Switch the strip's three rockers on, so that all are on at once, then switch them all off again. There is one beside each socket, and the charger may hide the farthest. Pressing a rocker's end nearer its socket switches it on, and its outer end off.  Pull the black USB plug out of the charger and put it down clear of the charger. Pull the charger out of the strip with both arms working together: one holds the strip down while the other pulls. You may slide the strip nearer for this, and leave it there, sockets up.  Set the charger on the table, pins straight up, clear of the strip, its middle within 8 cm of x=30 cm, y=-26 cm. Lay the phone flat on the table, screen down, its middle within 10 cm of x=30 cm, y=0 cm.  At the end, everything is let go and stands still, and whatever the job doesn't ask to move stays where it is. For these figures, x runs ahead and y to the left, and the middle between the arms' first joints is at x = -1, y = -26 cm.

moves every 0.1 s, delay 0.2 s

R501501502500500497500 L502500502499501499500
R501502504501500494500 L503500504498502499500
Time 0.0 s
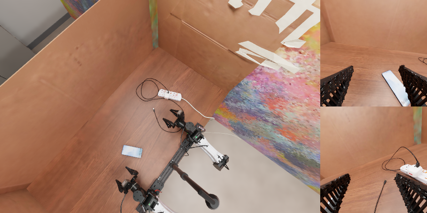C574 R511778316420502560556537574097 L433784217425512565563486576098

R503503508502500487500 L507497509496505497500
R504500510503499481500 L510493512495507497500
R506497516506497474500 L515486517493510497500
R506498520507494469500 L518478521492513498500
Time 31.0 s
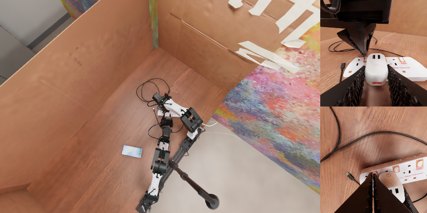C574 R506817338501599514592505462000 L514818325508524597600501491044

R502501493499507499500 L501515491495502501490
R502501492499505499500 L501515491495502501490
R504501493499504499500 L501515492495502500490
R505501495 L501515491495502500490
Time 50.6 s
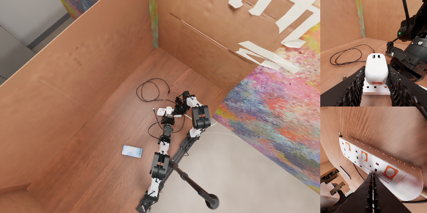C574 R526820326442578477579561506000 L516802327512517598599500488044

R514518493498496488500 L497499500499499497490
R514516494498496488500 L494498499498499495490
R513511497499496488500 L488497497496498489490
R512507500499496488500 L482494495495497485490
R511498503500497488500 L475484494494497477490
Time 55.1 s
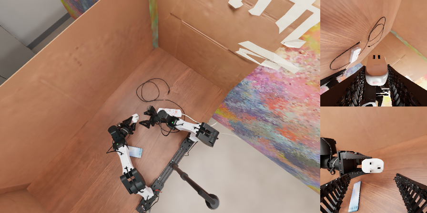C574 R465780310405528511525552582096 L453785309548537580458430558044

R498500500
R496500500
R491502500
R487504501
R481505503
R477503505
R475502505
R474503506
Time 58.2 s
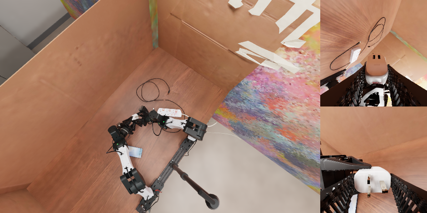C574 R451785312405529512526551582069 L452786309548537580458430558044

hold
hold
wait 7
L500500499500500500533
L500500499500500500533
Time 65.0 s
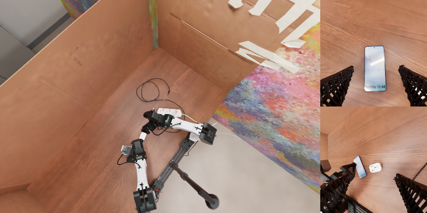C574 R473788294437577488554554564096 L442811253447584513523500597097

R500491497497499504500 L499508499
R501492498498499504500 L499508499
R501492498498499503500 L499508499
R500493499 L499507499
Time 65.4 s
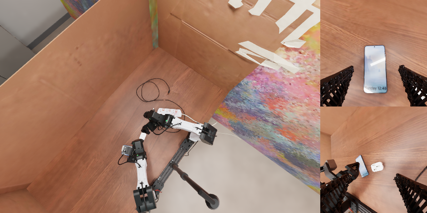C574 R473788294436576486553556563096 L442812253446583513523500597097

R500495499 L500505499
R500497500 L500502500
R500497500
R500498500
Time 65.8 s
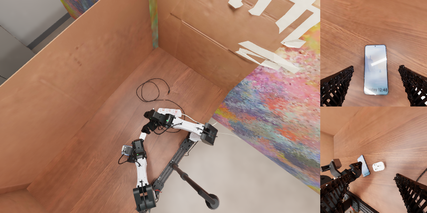C574 R473787293435574484552558563096 L442814252446583511523501597097

hold
hold
L499502500
L497504501
R499498501 L495510501
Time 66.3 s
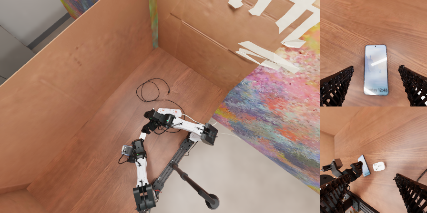C574 R473786293435574484552559562096 L442814252446583511522501598097

R499498501 L493515499
R499498501 L491521498
R498498501 L490524497
R498498501 L490524495497501499500
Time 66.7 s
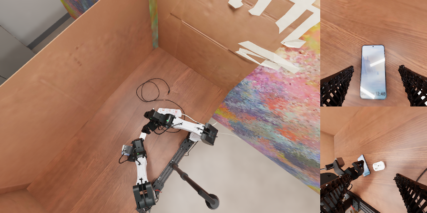C574 R473787293435574484552559562096 L441818255445583513522499598097

R499498501 L493523494497501499500
L496519495497501498500
L497516495498501498500
L497511496
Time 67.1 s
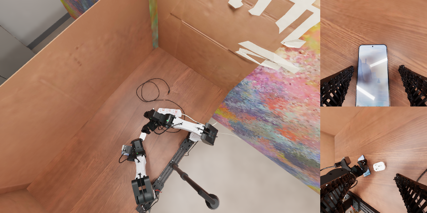C574 R473786293435574484551559563096 L439824255445582513522500598097

L497508496
L498505496
L498504496
L498503496
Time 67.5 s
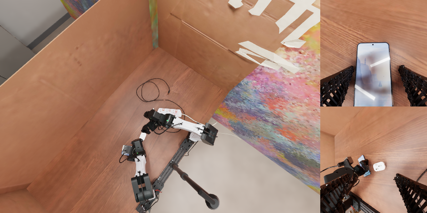C574 R473786293435574484551559563096 L439827254445582512522500598097

L498503497
L498503497
L499502498
L500502498
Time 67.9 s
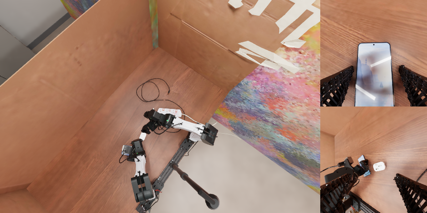C574 R473786293435574484551559563096 L439827254445583512522500598097

L501502499
L501502498
L501502498
L501502498
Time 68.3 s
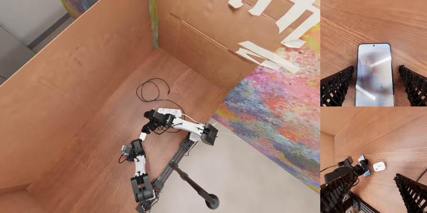C574 R473786293435574484551559563096 L438827254445583512522500597097

L501502498
L501502498
L501502498
L501499498499501499469
L501497498499501499469
L501489498499500499486
L501481499500500499491
R500501500 L499471502504501497491
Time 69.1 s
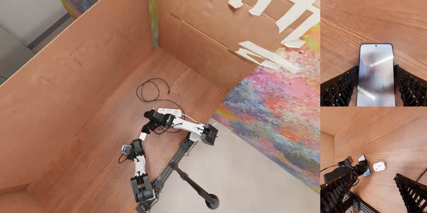C574 R473786293435574484551559563096 L438827254445583512523500597077

R499501499 L496461510511502496491
R497500496498502503500 L493454516519504494490
R495500492496503505500 L491450520525506492490
R492501484491506508500 L491454519531508487490
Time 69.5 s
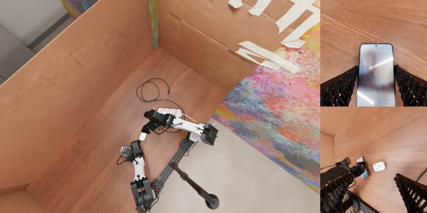C574 R473786293434574484551559563096 L439823251451586512523500597077

R493507477486508509500 L494461518534511484490
R490509468480510511500 L498464518535513481490
R489510463476512513500 L502463520537516480490
R489511461472514513500 L504460523539517479490
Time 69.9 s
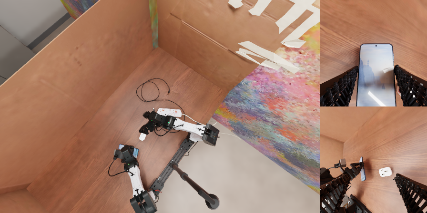C574 R466783290421560486543570557096 L432812254465583542522463590077

R490513463471515511500 L507457523540518479490
R490515467470516510500 L508455523541518479490
R489517470471517510500 L509455522541519479490
R489524473471517508500 L510459520540519476490
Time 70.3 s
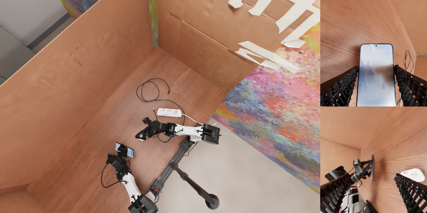C574 R460780279408536483528588539096 L428804258482569570519432571077

R489526476471517507500 L513463516538519474490
R490525482474516506500 L514465513534518474490
R492524486478516504500 L515469509529517474490
R496522492483513502500 L516477506520515476490
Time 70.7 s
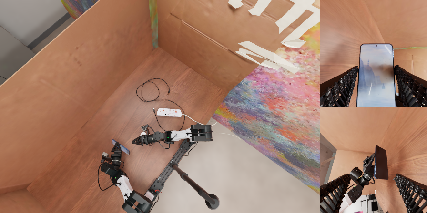C574 R452779266401509488508599509096 L423792264501530596513405529077

R499519496487511501500 L515484503513513478490
R501515500491508499500 L513489501507510483490
R503514501495505498500 L509492501503507488490
R504510500497503498500 L507493500501505492490
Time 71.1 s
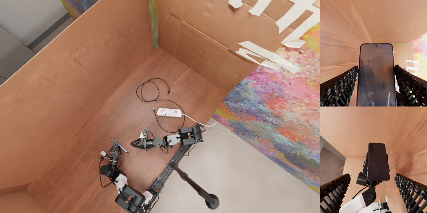C574 R450782263400503498503600495096 L425787266514509599499400509077

R504510498498501498500 L505492501502503496490
R504510497498500498500 L504492501502503498490
R504510496498499498500 L503493501501503498490
R504509497 L502494501
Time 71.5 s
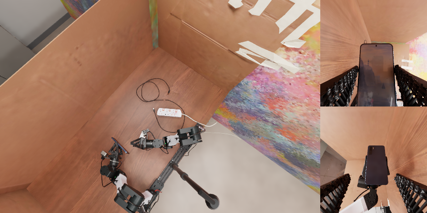C574 R450782264400503501503600494096 L426786266517508598494401509077

R504508498 L501494501
R503505499 L499493502
R501503499 L498494502
L498494502
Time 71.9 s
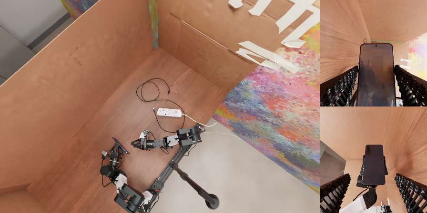C574 R451784264400504500504600492096 L427786266519508598492401510077

L498494502
L499495501
L499496501
L500497500
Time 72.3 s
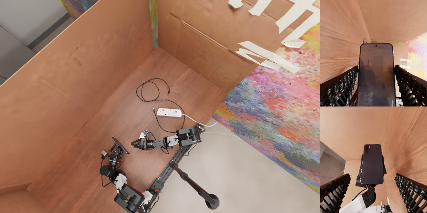C574 R451785263400505500505600492096 L427786266519508598492401509077

L500497500
L500497500
L500498500
L500498500
L500498500
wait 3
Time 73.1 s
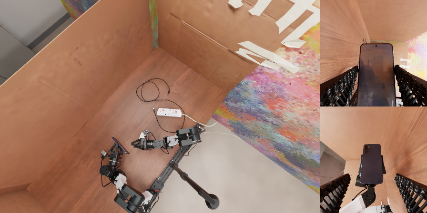C574 R451785263400505500505600492096 L427785266519507598493401509077

hold
R498499500
R496499501
R489499501
R483498501
R475493500
R470491499
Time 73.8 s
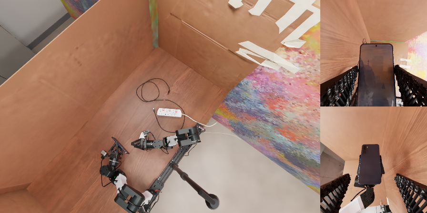C574 R449786263400506500506600492096 L427785266519507598493401509077

R468491499500500501500
R468493498
R472492496
R476492495
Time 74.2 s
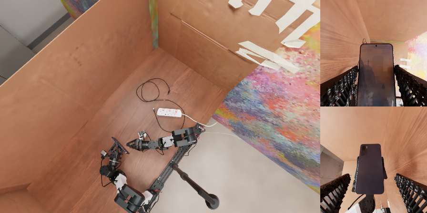C574 R440785262400506500506600492096 L427785266519507598493401509077

R481493494
R485493494
R489494495
R491495496
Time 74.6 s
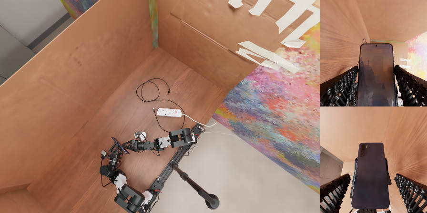C574 R435785261400506500506600492096 L427785266519507598493401509077

R493495498
R494495499
R494494499
R494494499
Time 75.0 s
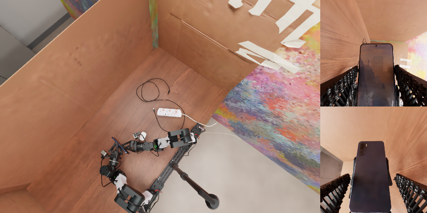C574 R434785260400506500506600492096 L427785266519507598493401509077

R494494499
R496495499
R498498500
hold
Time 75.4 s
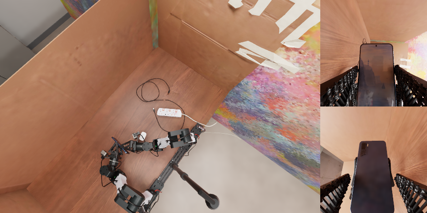C574 R433784260400505500505600492096 L427785266519507598493401509077

hold
hold
R499500500500501500470
R500500500500501499470
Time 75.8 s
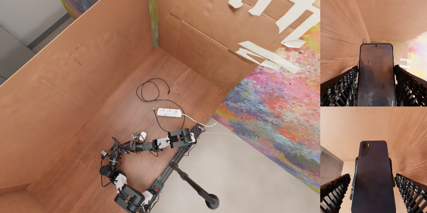C574 R433784260400505500505600492096 L427785266519507598493401509077

R500500500500500500485
R500499500500500500490
R500499500500500500490
R500499500500500500490
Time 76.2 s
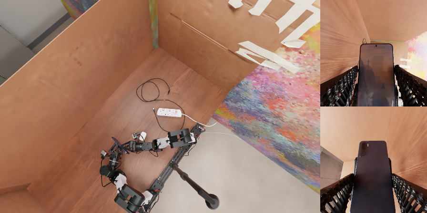C574 R433784260400505500505600492077 L427785266519507598492401509077

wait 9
L500500500500500501522
L500500500500500501522
R500497500 L500500500500500500514
R500494500
R500495500 L501502500
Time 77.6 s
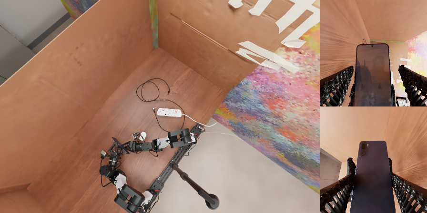C574 R433785260400508500508599493077 L426784266519507598494401508097

R500495500 L501502500
R500496500 L499502497
R500498500 L496501495
R501498500 L491501488499499500500
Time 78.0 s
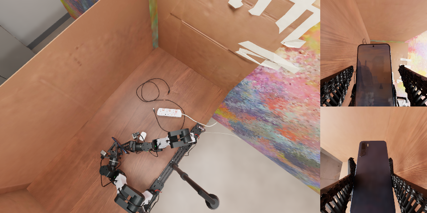C574 R433784260400506500506600492077 L426784266519507598494401508097

L487500482499499501500
R500501499502500499490 L484496472497498508500
R500502497504499498490 L484493466495498514500
R499506493510497496490 L485487459493497526500
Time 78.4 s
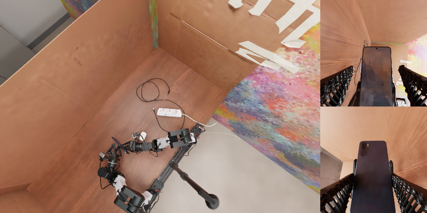C574 R433784260400506500506600492077 L423786262516510598490401512097

R499510489515495493490 L486484456491497536500
R497511483521493491490 L487484453488497544500
R495509477526490491490 L484485451486495549500
R494506473531487491490 L482489450483494550500
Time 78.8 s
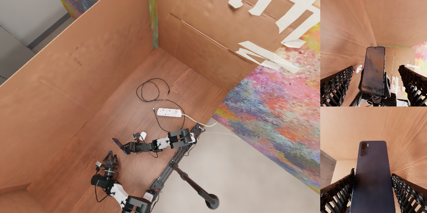C574 R433791258401517499517598505077 L419783246506526596503403526097

R494508471534486489490 L481492449480493548500
R494509470536485489490 L482494448478492546500
R493508470537484489490 L482495447477491543500
R492510473538485489490 L484498445476490540500
